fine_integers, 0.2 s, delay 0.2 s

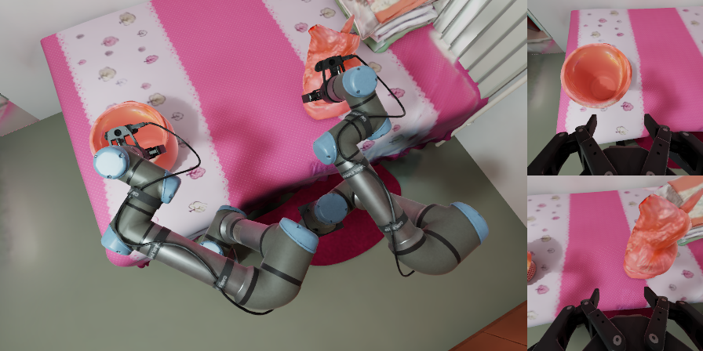R 371 -321 427, 49 -2 -87, -4 -100 1, 88. L 372 305 414, 45 -2 -89, 0 -100 3, 88. Camera -89 64 1296, 27 -11 -96, -36 -93 0
37052,-32090,42722,30228,-511,7979,8760,37225,30514,41393,30321,60,7193,8760

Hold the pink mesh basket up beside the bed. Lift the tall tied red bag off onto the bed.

39431,-33588,44153,30302,1116,7282,8760,37627,31997,40800,30246,1759,6864,7044
